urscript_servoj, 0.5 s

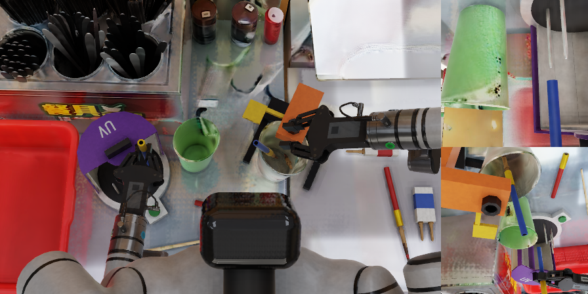R joints 16 44 -97 -120 -47 -50 -52, 261 -76 337, 16 80 -57, -98 20 0, 25. L joints 56 -109 140 112 -28 23 -155, 289 178 191, 98 -11 -17, 11 99 0, 11. Camera -62 38 1220, 33 0 -95, -1 -100 0
servoj([0.2863, 0.7734, -1.6941, -2.0969, -0.8258, -0.8782, -0.9128]) # right
rq_move(157) # right
servoj([0.9731, -1.8948, 2.4486, 1.9632, -0.4824, 0.4100, -2.7083]) # left
rq_move(211) # left

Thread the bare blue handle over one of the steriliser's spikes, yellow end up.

rq_move(155) # right
servoj([0.9574, -1.9343, 2.4372, 1.9359, -0.4812, 0.3985, -2.7025]) # left
rq_move(255) # left
